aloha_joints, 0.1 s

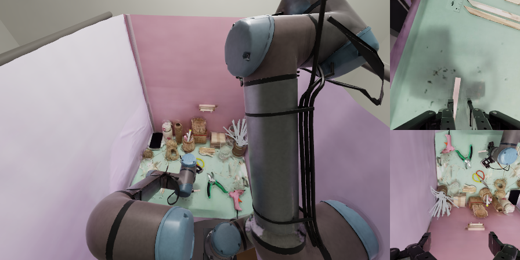R joints -73 -77 -48 -120 81 18, 370 -237 720, 46 -2 -89, 3 100 -1, 88. L joints -98 -84 -145 -41 90 69, 293 -4 39, 0 0 -100, 97 24 -1, 22. Camera -127 -34 987, 70 0 -71, 2 -100 1
[-1.704, -1.473, -2.524, -0.722, 1.577, 1.211, 0.25, -1.266, -1.343, -0.831, -2.090, 1.414, 0.306, 1.00]

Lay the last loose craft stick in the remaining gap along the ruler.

[-1.760, -1.476, -2.521, -0.713, 1.578, 1.291, 0.26, -1.266, -1.343, -0.831, -2.090, 1.414, 0.306, 1.00]
